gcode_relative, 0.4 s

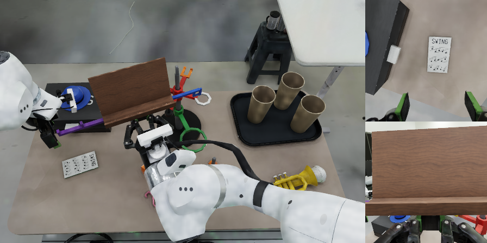R 419 109 372, 93 37 5, 37 -93 -3, 27. L 445 412 209, -1 0 -100, -89 -45 1, 87. Camera -1 -8 982, 54 0 -84, -2 -100 -1

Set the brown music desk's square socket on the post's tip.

T1 G91 G1 X41.4 Y-26.8 Z24.9 A-0.1 B0.2 C-4.1 S0.3
T2 G91 G1 X-3.7 Y-6.9 Z-54.2 A0.0 B0.1 C-3.0 S87.0
